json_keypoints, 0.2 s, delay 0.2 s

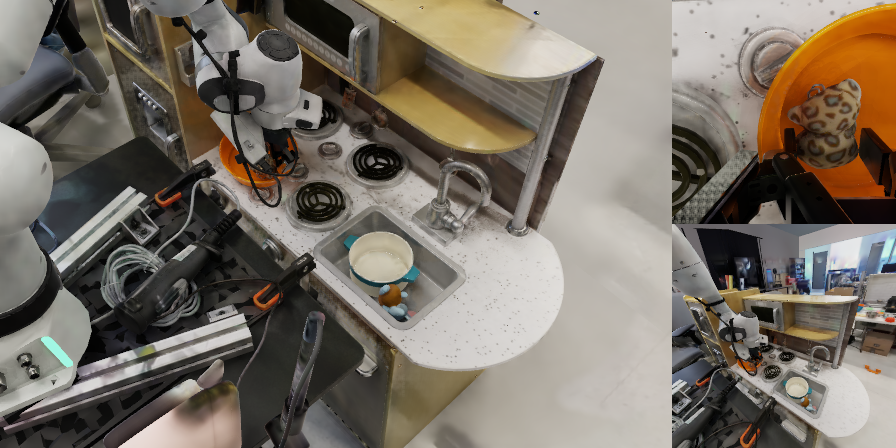R 540 244 114, 3 22 -97, 0 97 22, 49. Camera 7 -624 1136, 40 49 -77, 78 -63 0
{"arm": {"points": [537.1, 216.9, 231.3, 540.2, 210.4, 106.7, 540.2, 277.3, 122.1]}}

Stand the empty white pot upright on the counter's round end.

{"arm": {"points": [536.1, 217.3, 254.7, 539.3, 210.6, 130.1, 539.3, 277.6, 145.5]}}
